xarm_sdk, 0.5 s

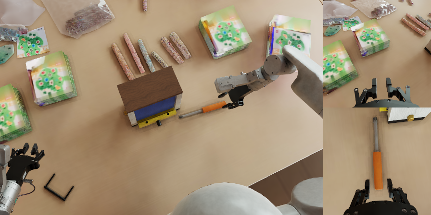R 381 -254 64, 1 50 -86, 100 -3 0, 34. L 395 383 194, 76 -32 -56, -39 -92 0, 19. Camera 130 64 1126, 27 -9 -96, -32 -95 0
right.set_servo_cartesian([381.4, -254.3, 63.5, 180.0, -30.2, 88.5])
right.set_gripper_position(405)
left.set_servo_cartesian([395.2, 382.6, 194.0, -180.0, -56.0, -22.8])
left.set_gripper_position(223)

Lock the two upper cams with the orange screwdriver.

right.set_servo_cartesian([384.5, -236.2, 30.0, 179.9, -30.3, 88.4])
right.set_gripper_position(418)
left.set_servo_cartesian([395.4, 382.6, 194.2, -179.9, -56.0, -22.9])
left.set_gripper_position(222)
